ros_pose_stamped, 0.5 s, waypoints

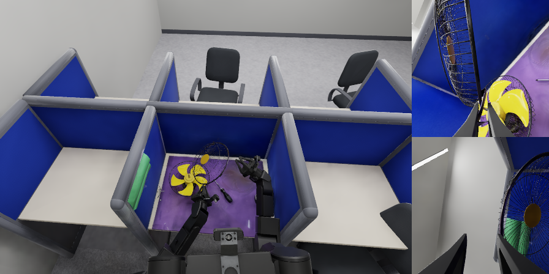R 535 -124 353, 47 75 46, 19 41 -89, 35. L 443 69 234, 98 -16 -12, -19 -58 -79, 10. Camera -106 77 1304, 65 -3 -76, -4 -100 0
right_pose: {position: {x: 0.5351, y: -0.1241, z: 0.3530}, orientation: {x: -0.497, y: 0.159, z: -0.213, w: 0.826}}
right_gripper: {position: 0.0346}
left_pose: {position: {x: 0.4433, y: 0.0688, z: 0.2343}, orientation: {x: -0.640, y: 0.385, z: -0.617, w: 0.248}}
left_gripper: {position: 0.0100}

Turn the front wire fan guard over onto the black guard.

right_pose: {position: {x: 0.5337, y: -0.1216, z: 0.3560}, orientation: {x: -0.497, y: 0.154, z: -0.214, w: 0.827}}
right_gripper: {position: 0.0355}
left_pose: {position: {x: 0.4286, y: 0.0958, z: 0.2192}, orientation: {x: -0.644, y: 0.423, z: -0.464, w: 0.438}}
left_gripper: {position: 0.0000}
